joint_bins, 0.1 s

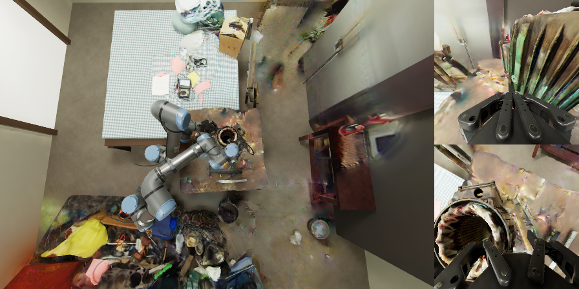R joints -33 -132 -59 -65 95 6, 539 448 180, 6 24 -97, 78 -61 -11, 75. L joints -5 -129 -147 51 33 38, 388 562 82, 87 32 -39, 35 -94 0, 0. Camera 480 245 1391, -5 14 -99, 94 35 0

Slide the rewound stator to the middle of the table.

127 128 129 128 129 126 217 127 129 128 128 130 127 0
